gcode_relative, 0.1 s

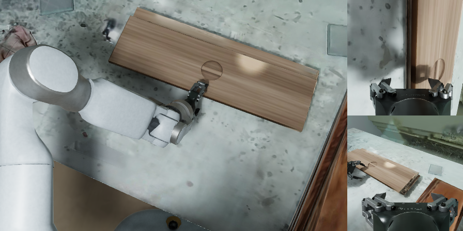R 295 -458 339, 75 31 -58, 38 -93 -1, 102. L 529 -32 69, 58 -32 -75, 74 -17 65, 87. Camera 135 2 1151, 28 4 -96, 15 -99 0

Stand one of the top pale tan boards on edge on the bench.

T2 G91 G1 X3.9 Y-1.9 Z1.2 A-0.5 B-1.0 C-0.4 S77.1
